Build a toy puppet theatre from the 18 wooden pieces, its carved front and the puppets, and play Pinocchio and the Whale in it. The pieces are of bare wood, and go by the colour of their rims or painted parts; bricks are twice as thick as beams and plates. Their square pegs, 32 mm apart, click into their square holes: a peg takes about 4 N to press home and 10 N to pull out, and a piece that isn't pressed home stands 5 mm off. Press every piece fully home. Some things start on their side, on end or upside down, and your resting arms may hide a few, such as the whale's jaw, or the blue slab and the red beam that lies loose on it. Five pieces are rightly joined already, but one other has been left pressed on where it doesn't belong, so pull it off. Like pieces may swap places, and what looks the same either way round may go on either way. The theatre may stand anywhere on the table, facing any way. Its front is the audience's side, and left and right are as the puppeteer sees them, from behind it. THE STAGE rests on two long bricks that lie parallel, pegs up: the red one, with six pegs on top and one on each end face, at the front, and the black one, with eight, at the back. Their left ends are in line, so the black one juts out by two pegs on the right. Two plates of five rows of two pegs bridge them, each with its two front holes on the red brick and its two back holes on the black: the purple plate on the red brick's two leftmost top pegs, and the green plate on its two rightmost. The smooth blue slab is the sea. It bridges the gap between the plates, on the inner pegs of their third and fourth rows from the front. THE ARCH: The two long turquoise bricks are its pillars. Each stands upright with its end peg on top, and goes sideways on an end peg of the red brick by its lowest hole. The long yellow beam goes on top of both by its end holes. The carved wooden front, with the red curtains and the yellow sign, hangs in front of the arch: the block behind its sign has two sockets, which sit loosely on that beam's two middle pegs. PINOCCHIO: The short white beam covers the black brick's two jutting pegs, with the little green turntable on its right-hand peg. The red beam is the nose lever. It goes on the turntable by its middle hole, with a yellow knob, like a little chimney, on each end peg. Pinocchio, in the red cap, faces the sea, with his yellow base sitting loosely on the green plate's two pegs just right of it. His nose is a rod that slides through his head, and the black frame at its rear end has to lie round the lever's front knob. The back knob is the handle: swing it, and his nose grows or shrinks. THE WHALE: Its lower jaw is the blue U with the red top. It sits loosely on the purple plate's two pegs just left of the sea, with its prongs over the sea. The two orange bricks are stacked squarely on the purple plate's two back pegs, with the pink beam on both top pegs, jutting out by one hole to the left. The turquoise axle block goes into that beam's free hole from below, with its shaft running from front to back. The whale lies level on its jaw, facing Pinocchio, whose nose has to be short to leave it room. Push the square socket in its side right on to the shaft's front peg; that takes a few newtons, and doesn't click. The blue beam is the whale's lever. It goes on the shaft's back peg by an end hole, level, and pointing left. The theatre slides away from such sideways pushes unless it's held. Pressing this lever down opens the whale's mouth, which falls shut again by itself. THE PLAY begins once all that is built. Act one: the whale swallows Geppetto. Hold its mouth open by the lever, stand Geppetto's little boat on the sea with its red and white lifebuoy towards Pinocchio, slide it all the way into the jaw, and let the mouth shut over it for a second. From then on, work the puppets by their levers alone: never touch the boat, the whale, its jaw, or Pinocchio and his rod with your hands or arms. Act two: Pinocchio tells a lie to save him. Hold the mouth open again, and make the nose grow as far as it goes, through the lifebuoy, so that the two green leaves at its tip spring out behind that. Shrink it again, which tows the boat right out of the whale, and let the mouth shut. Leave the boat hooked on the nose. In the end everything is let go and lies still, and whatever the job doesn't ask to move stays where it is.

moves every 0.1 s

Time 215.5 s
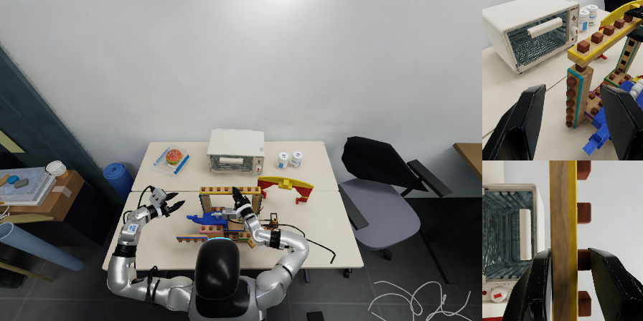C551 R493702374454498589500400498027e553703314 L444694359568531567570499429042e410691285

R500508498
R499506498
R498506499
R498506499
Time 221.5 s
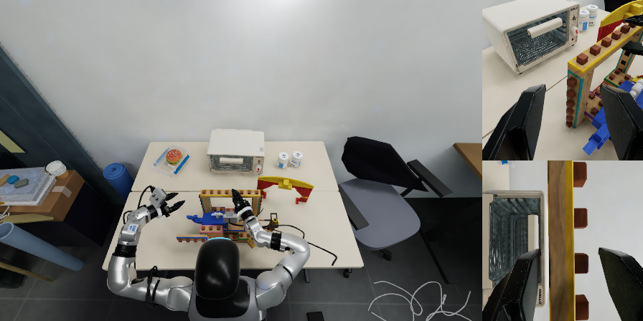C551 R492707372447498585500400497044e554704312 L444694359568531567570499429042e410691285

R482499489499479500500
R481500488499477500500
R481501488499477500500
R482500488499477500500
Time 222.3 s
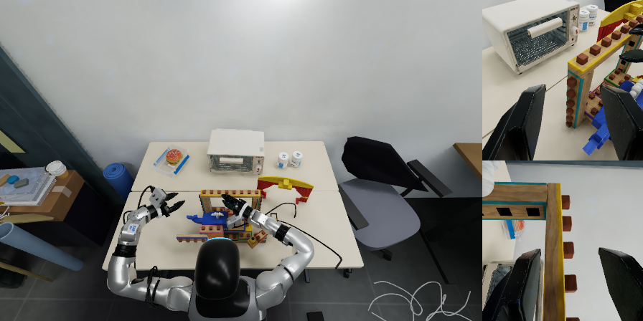C551 R481705364414498551500400497044e556700311 L444694359568531567570499429042e410691285

R493483489498496501500
R497479488497498501500
R499475489497498503500
R514475494492499508500
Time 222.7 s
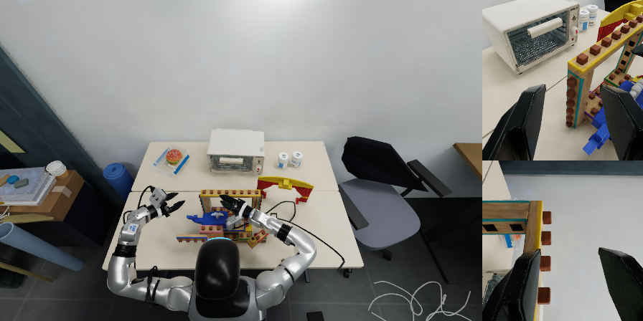C551 R481699360412498548501400499044e558697310 L444694359568531567570499429042e410691285

R527475498487501513500
R541479503481506521500
R545485505478510526500
R546488507478513532500e514504475
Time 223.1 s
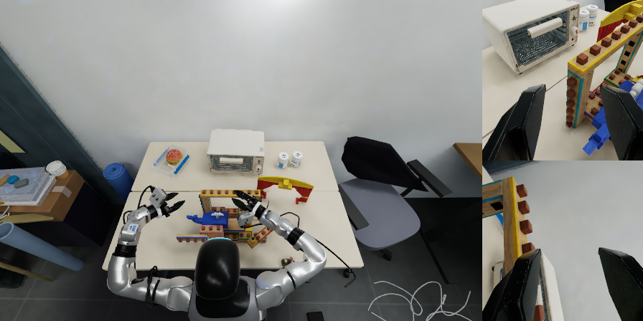C551 R495694362419491558524405519044e564694302 L444694359568531567570499429042e410691285

R543489507480513534500e511506479
R543489509484514536500
R545485510488516536500
R547490511489518536500
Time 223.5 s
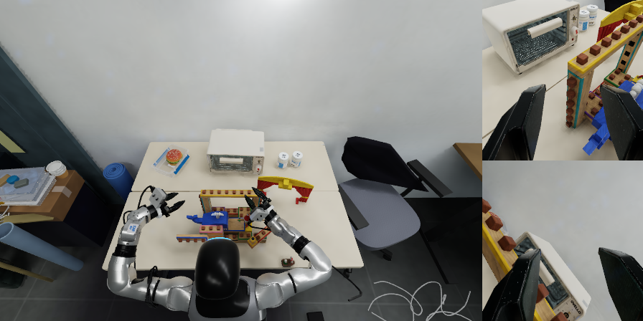C551 R511692365438475575563428528044e567696295 L444694359568531567570499429042e410691285

R550492512490519535500
R553499515490522534500
R556505518489524532500
R556517522486526529500
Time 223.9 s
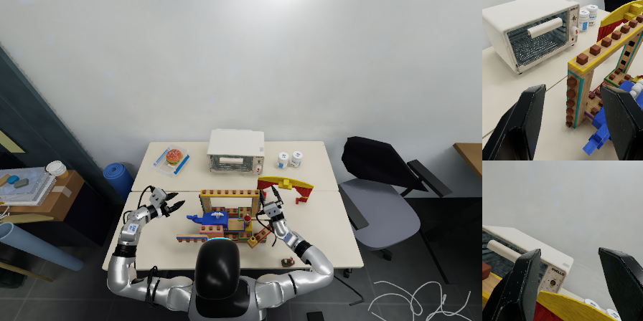C551 R529692371472468591591460514044e568697293 L444694359568531567570499429042e410691285

R556527525483526527500
R551533525482524524500
R546533523482522521500
R536528518485518518500
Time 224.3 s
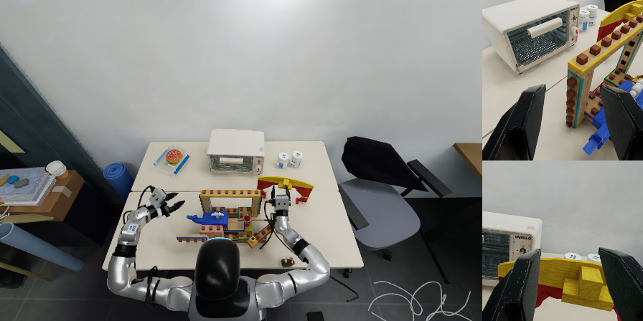C551 R545702379505484599599487493044e566701295 L444694359568531567570499429042e410691285

R530524515487515515500
R521519510490511511500
R516514508493508509500
R509508504496505505500
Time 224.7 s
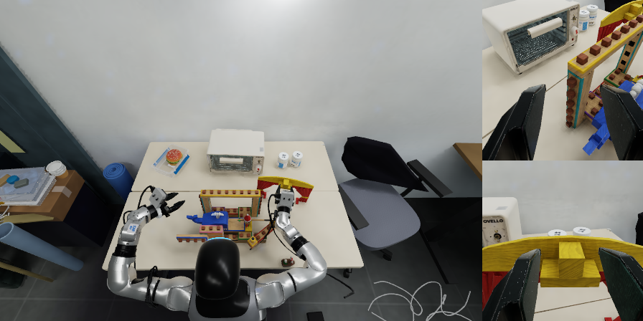C551 R552709383519498598598498481044e565703298 L444694359568531567570499429042e410691285

R505503502498502503500
hold
hold
hold
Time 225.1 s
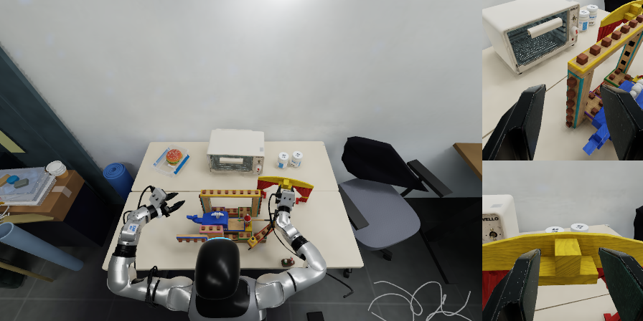C551 R553710383520499598598499480044e565704298 L444694359568531567570499429042e410691285

hold
R503503508
R504506516
R505509520
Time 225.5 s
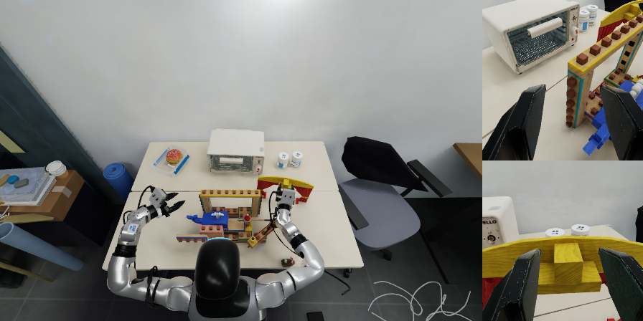C551 R553710387521499598598501479044e564705300 L444694359568531567570499429042e410691285

R505511519
R505509514
R503507511
R501505507
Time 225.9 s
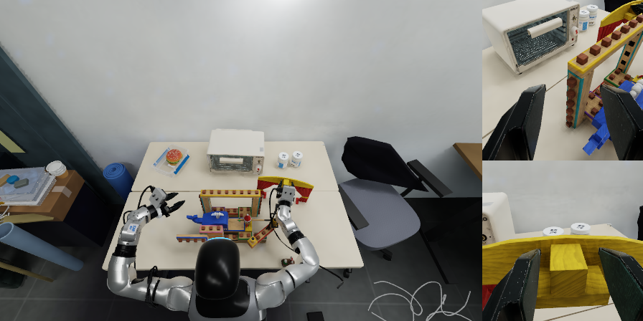C551 R555713391521499598598501479044e561707303 L444694359568531567570499429042e410691285

R499503505
R498502502500499499465
R497501501500499499465
R497501501500499500479
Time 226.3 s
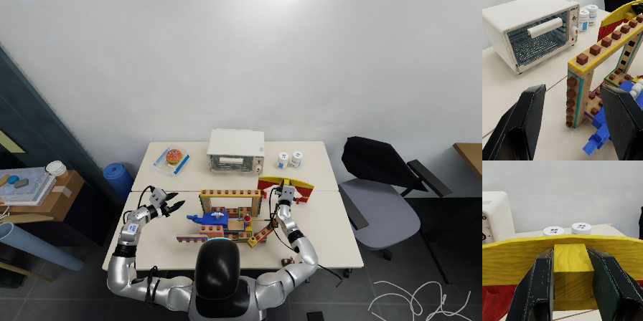C551 R555714392521499598598500479024e560708304 L444694359568531567570499429042e410691285

R498501501500499500487
R498501500500500500487
R498501500500500500487
R498492500
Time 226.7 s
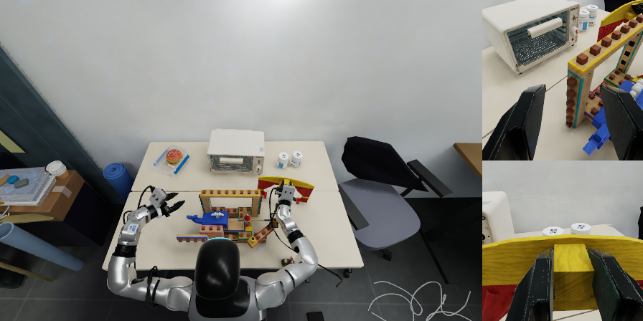C551 R555714392521499598598500479024e560707304 L444694359568531567570499429042e410691285

R498483500
R497474499500501501490
R499466499502504502490
R487458498502503506490
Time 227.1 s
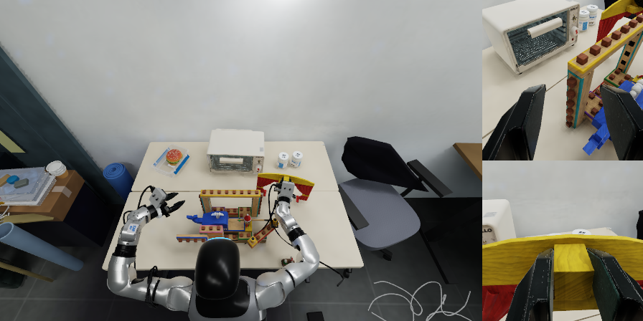C551 R553706392522500597597501478024e561704305 L444694359568531567570499429042e410691285

R477453497502501511490
R459455495501495512490
R447461493501491511490
R435471492502488502490
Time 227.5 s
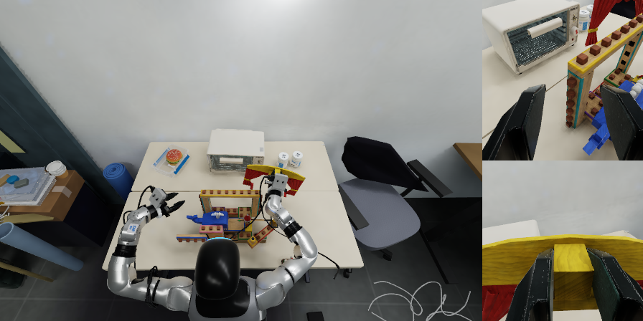C551 R538691391517501599598512483024e558699310 L444694359568531567570499429042e410691285

R429478491504487495490
R428485490506488491490e475505522
R428489490507489491490e470508523
R433493489506491494490
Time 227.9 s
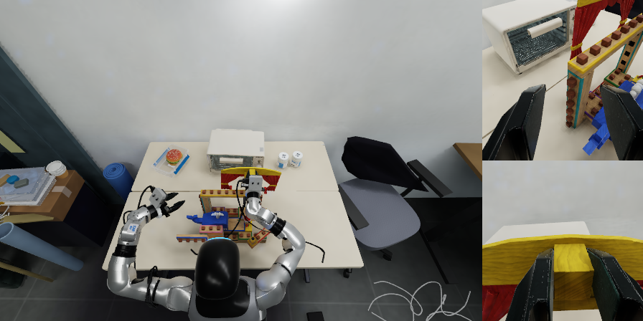C551 R511687387499496600600506501024e548701317 L444694359568531567570499429042e410691285

R440494487505494496490
R451503486500498497490
R461508485497502498490
R478510486496506497490
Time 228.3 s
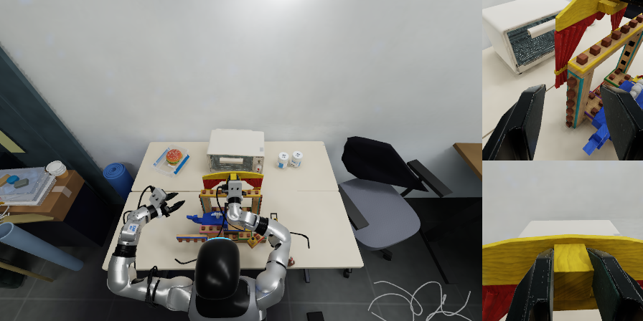C551 R493689382496497600600503504024e537702323 L444694359568531567570499429042e410691285

R488510487496507496490
R497510487498506497490
R497510485
R498505489
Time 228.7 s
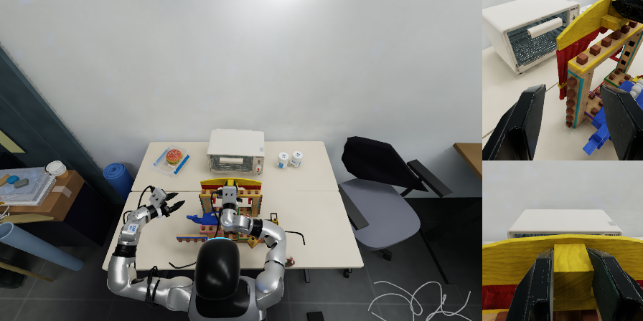C551 R491693377502500600600499498024e534704323 L444694359568531567570499429042e410691285

R498500494e498508499
R498498498e497506499
R500497499
R501495499
